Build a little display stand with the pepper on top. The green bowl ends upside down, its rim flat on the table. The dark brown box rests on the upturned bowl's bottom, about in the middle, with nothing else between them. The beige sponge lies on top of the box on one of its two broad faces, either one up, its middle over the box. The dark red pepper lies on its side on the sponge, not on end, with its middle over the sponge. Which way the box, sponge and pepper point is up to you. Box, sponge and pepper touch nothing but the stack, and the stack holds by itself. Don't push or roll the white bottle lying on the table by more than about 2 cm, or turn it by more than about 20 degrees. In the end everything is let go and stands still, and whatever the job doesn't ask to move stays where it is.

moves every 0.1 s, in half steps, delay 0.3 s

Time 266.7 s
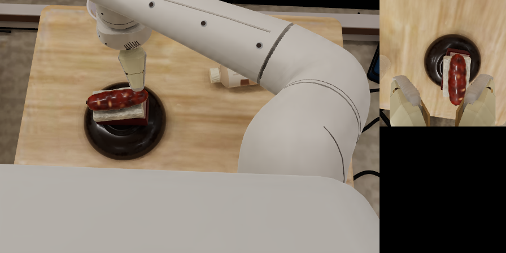C570 R467714362501600499514499401099e528622297

done
